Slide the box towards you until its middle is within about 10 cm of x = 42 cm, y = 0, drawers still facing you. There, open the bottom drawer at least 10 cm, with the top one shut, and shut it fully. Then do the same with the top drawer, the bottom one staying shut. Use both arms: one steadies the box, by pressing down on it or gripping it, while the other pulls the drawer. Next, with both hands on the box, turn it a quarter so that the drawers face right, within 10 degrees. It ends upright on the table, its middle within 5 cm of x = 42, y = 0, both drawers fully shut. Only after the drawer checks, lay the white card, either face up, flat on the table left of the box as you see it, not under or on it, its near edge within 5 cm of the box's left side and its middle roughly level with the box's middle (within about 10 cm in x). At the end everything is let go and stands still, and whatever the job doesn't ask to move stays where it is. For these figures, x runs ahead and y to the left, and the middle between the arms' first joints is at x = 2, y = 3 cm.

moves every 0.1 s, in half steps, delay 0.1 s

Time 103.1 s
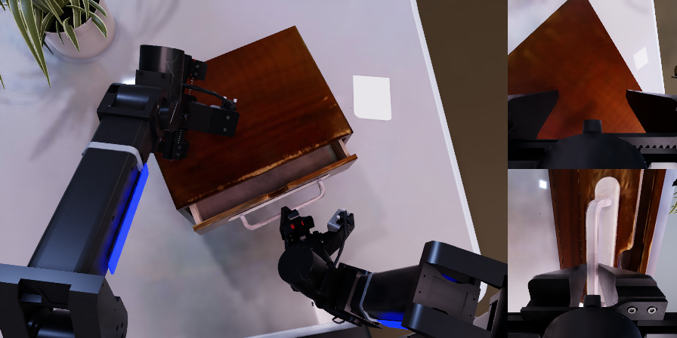C576 R518689281467555576478417551014 L474669324508587548528452583090

R482496545 L506520487494502499500
R486498537 L506520487494502499500
R486498537 L505520489492502499500
R491498525 L505520489492502499500
R499500513 L505520489492502499500
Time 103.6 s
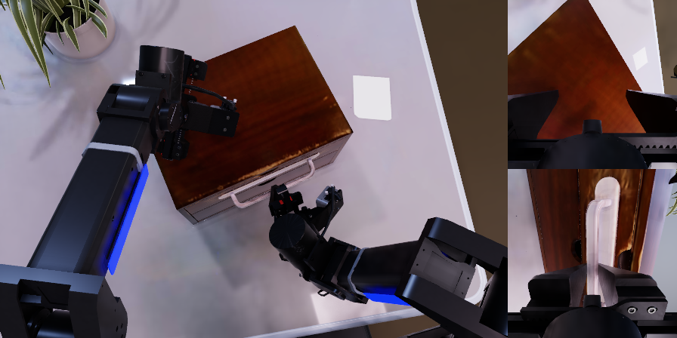C576 R513688290467556576478417551014 L474669324508587548528452583090

R500500511 L506520487492502499500
R500500511 L506520487492502499500
R500500511 L506520487492502499500
R500500511 L506520487492502499500
R500500511 L506520487492502499500
R500500511 L506520487492502499500
R501500507499500502534 L507500490496502498500
R502500505499500502534 L507478490498502499500
R518488484501504498524 L492476494
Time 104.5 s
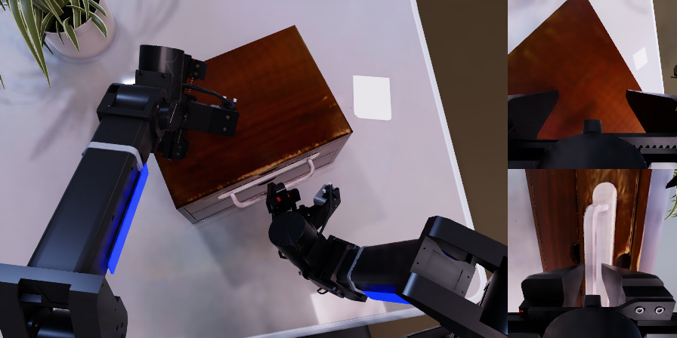C576 R512688290464555575479417551033 L474669324508588548528452583090

R531480466501504494505 L475472502496504500500
R543482471501506494500 L441476520495504502500
R556492483501506494500 L411492522490502502500
R578508506502506495500 L393506518483502503500
R595516527504506495500 L390506521481504503500
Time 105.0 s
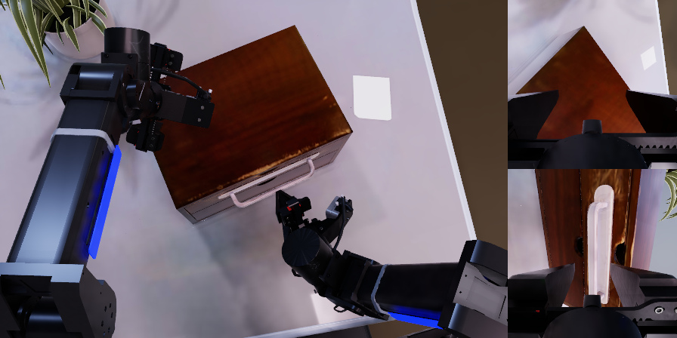C576 R518684284463555575479417551047 L462667327507591541529458586090

R606524543505502498500 L416512513483506503500
R609526551508498501500 L442522503486506502500
R594540559509494500500 L478540495491504500500
R574548566511492500500 L494550493
R546536560510492502500 L503554499
